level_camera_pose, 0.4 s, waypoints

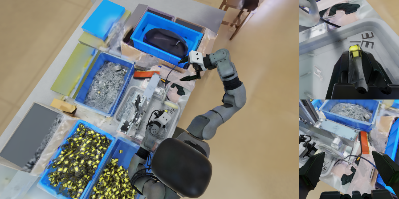R 146 590 302, -81 59 -3, -2 3 100, 82. L 92 827 148, 49 52 70, 72 21 -66, 20. Camera 853, 0 96 27, 100 0 0
R537648326419559497498503600082 L523707287549552570572521434020

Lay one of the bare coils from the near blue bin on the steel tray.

L525707289549553570571522433013
